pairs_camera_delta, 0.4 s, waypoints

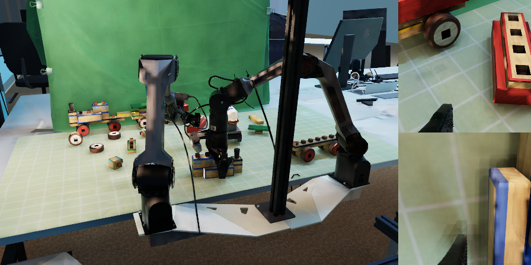R 60 110 1035, 1 93 38, -20 -37 91, 90. L -57 -51 1285, 20 8 98, 97 11 -20, 96. Camera 499, 0 -93 -36

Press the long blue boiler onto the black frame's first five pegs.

R: position x=-1 y=+0 z=-1 rotation rx=-0.6 ry=-0.1 rz=+1.0 grip=-1 | L: position x=+0 y=+0 z=+0 rotation rx=+0.0 ry=+0.0 rz=+0.0 grip=+1
